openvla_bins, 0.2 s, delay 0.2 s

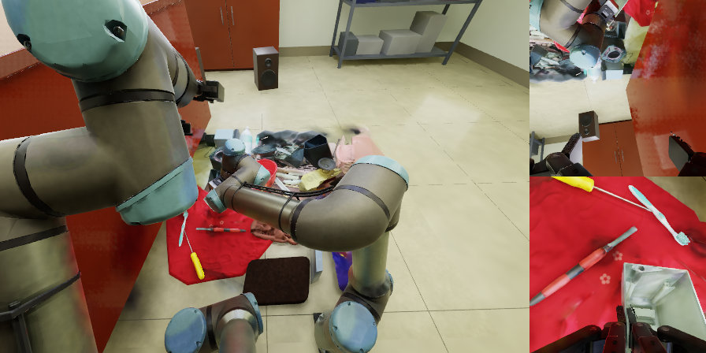R -183 106 940, -26 67 69, -73 -61 31, 4. L -159 -171 438, -12 -22 97, -99 -4 -13, 88. Camera 889, -2 -68 -73

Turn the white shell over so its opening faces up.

129 133 137 100 119 152 0 128 128 128 128 128 128 255
